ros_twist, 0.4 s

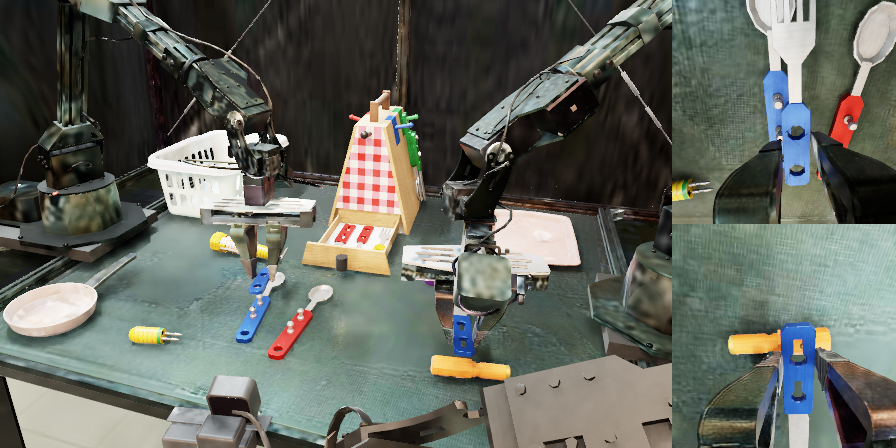R -180 -218 68, -6 1 -100, -18 98 2, 22. L -117 63 67, -2 -6 -100, 18 -98 6, 19. Camera -727 -251 432, 87 29 -40, 32 -95 0

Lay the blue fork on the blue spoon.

right_twist: {linear: {x: 0.000, y: 0.000, z: 0.000}, angular: {x: 0.00, y: 0.00, z: 0.00}}
right_gripper: {position: 0.000}
left_twist: {linear: {x: -0.001, y: -0.001, z: -0.025}, angular: {x: 0.00, y: 0.00, z: 0.00}}
left_gripper: {position: 0.000}
